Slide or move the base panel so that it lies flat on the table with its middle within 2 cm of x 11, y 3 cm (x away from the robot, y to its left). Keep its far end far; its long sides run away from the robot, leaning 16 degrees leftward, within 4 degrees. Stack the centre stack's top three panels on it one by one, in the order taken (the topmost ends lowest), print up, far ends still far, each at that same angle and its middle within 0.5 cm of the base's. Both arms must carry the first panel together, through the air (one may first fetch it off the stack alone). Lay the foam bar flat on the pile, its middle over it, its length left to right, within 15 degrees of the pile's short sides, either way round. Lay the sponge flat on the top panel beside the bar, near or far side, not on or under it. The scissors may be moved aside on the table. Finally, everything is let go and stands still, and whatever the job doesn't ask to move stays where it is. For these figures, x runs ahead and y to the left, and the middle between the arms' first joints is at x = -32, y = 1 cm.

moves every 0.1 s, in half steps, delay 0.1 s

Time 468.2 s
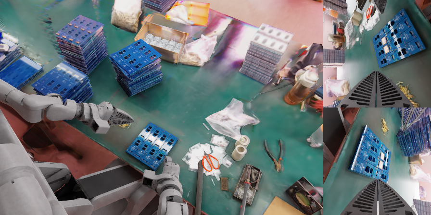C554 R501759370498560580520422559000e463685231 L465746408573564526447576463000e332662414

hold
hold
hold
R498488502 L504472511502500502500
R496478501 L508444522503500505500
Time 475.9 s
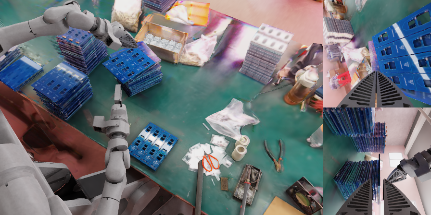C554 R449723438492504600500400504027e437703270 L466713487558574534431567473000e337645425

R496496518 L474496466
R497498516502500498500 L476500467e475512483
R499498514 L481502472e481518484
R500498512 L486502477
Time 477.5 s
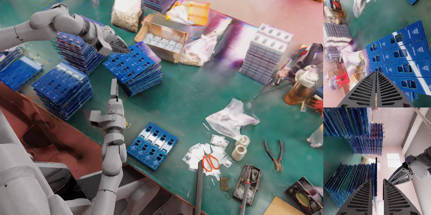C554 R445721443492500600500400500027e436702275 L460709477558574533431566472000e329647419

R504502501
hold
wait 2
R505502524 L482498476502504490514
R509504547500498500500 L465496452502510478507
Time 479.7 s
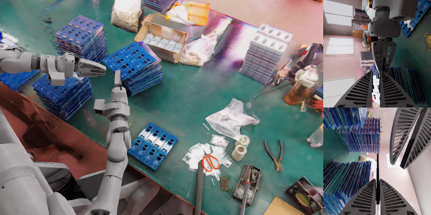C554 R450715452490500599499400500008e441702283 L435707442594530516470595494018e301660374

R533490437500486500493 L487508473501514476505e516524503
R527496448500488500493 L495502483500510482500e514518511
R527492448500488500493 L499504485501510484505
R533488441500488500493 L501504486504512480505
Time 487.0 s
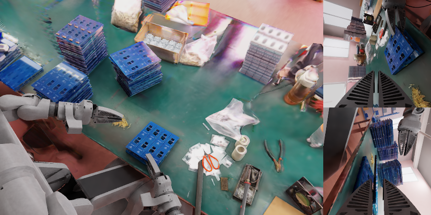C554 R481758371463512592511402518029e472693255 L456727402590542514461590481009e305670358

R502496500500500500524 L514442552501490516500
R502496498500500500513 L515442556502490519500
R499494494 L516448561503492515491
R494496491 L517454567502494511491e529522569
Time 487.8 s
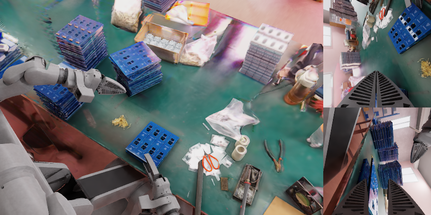C554 R479758368462512592511402518052e471693251 L459713427577559524445580477000e314676377

R495498487 L513482576503496507500
R495496487 L511488578501496506500e523480578
R493498484 L511490578501496506500e520468582
R498498491 L506494550
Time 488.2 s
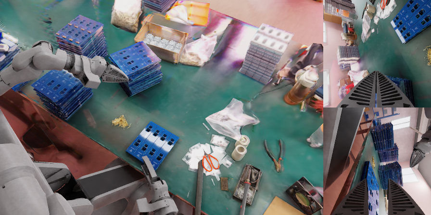C554 R477758365462513592511402518052e470692248 L461712442573563526442577475000e319676390

R496488489502502500496 L506494548503498505500
R491478482 L508498561501498506500
R485482474 L509496573500498508500e523458568
R490478482499500496493 L511494576502498509500e520448572
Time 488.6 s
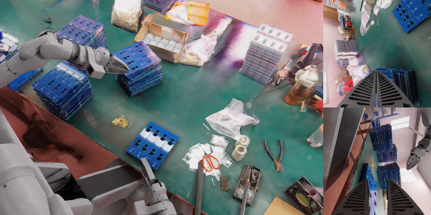C554 R475755362463512592511402517049e468690243 L462712453570566527439575474000e323671400

R497472493500500492493 L508494579504496509500
R498468498500500492500 L508492579503496507500
R496482497 L506492548e513462537
R497482495499498496494 L507492546501498504500e512454539
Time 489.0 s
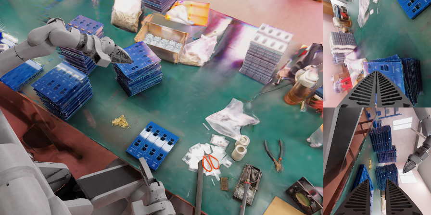C554 R475750361463514592506402517041e468687236 L464711467566569530436572474000e328663411

R502472498500498492494 L504500560500498508500
R502468500502500492500e495486476 L507492573503496507500
R498482498e491494484 L508488549
R495486497498500498493 L507488536502500502500e515464526
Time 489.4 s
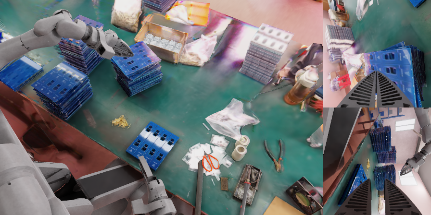C554 R475745361463515592502402517035e468684233 L464712478562572532434569472000e332657418

R498482500499500496493 L505496534499500504500e515458528
R500484500 L502492539
R500488500501500496500 L505490534502498502500
R502488500 L506494522
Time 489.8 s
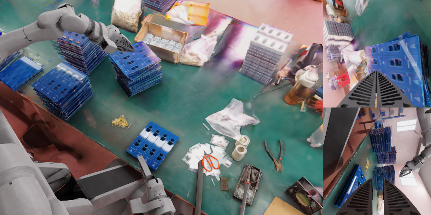C554 R475742361463517591499402518027e467683231 L464712484559574532432567471000e335652421

R502492500 L507492518
R502492500 L503496513502500502500e506478511
R502492500500500498500 L504496509e506476511
R502494500 L503492515
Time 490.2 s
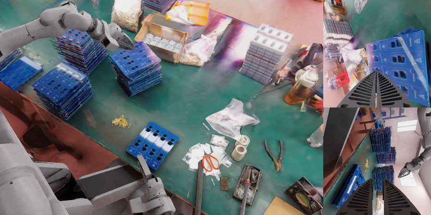C554 R474741361463517591498402517027e468682230 L465712487558574533431567471000e337650423

R504494501 L503494513
R504494501 L504496511
R502494500 L503496505
R502496500 L504498501
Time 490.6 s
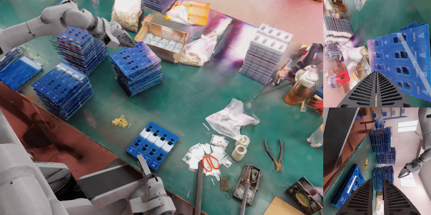C554 R474740361463517591497402517027e468681229 L465712490558574534431567471000e338648424

R504496503 L505498497
R504498503 L503498496
R504496503 L503498496
R502498500 L503498496
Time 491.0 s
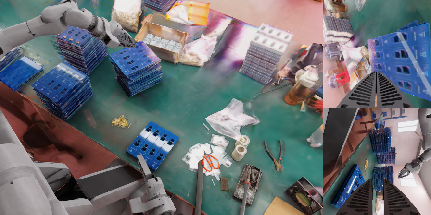C554 R475740361463517591497402518027e468681229 L465711490558574534431567471000e338648424

R502498500
hold
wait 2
R492496519500502498500 L520506521
R486492538502504498500 L541514541
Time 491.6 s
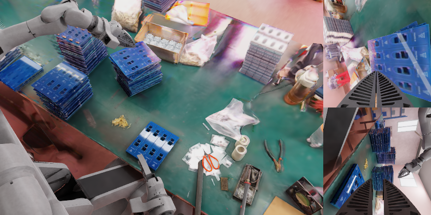C554 R475740362464518591496402518027e467682229 L466713490558575533431566471000e340649425

R483490541 L549502549
R481492543504504501500 L553494552
R482490547504506501500 L555502552
R483490543504506501500 L551500549
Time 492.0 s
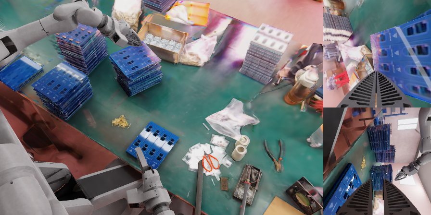C554 R472738371467516593497401516027e464685231 L475717499557575533430566471000e350651429

R478490547504504501500 L545516540
R474488558504506501500 L542538533
R474484566504506501500 L527536516
R474482566506506501500 L513520505
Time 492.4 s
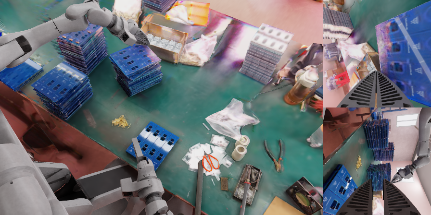C554 R467737381470514594498401514027e459689235 L482723506558574533431567471000e359653431

R476482567506508501500 L504512501
R476484567504508499500 L500510498
R474484566504506499500 L495506487
R476484567506506499500 L489506475
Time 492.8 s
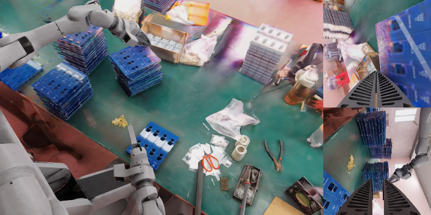C554 R463734394475511596499401511027e454694241 L483724505559574533432567472000e360654431

R476484567506506499500 L483508474
R478484567504506499500 L481510472e475494495
R478486565504506499500 L479510471e475494495
R478484567504508499500 L477508473
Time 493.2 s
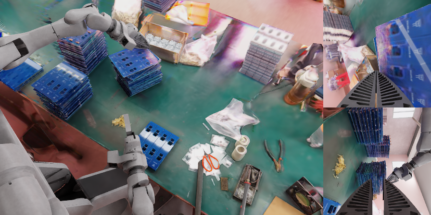C554 R458731406480508598499400508027e448698248 L480723500559573533432568472000e355654430

R478488567504508501500 L479510471
R476486567504506501500 L480510469
R478486565504506499500 L480510469
R478486565504508499500 L480510469
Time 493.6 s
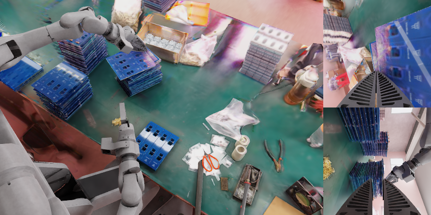C554 R453728419484505599500400505027e442701257 L477723494559573534432568472000e350653428

R478486567504508499505 L486494481
R476486567504506499505 L491480492
R480488557504506499500 L478468479
R484490550 L463468460
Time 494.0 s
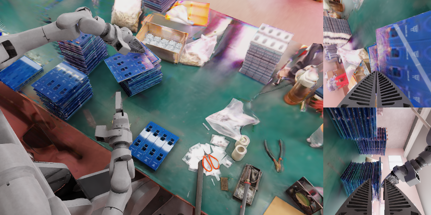C554 R449726431489502599500400502031e437702265 L475718491559573533432568472000e345651427

R485490542502504500500 L451486449
R490492529 L461502461
R489496524 L468504467
R491498525500502498500 L472496470
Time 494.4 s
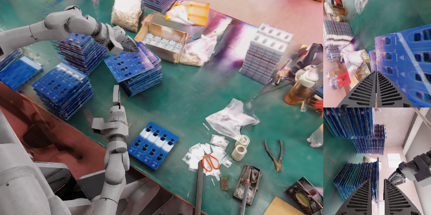C554 R447724437491501600501400501031e434702271 L468714483559573534432568472000e338647424

R491498523 L473498472
R490498518 L476504477
R493498515502500498500 L480504479e486510489
R493498513 L483502484e490512490
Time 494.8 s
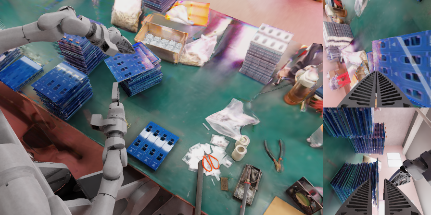C554 R446724440493501600501400501031e433702274 L464712479559574534432567472000e333646422

R494498511 L489504485
R494496509 L490502490
R494498509500502498500 L489502494
R492500509 L491502494
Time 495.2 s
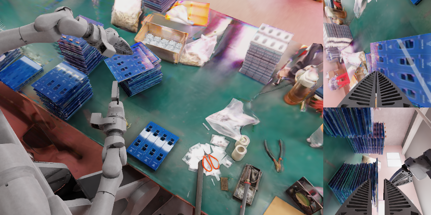C554 R446723442493500600500400500031e433702275 L463711477559574533431567472000e331647420

R493500507 L491500492
R493502505 L491500496
R493504503 L494502499
R493504503 L496504499
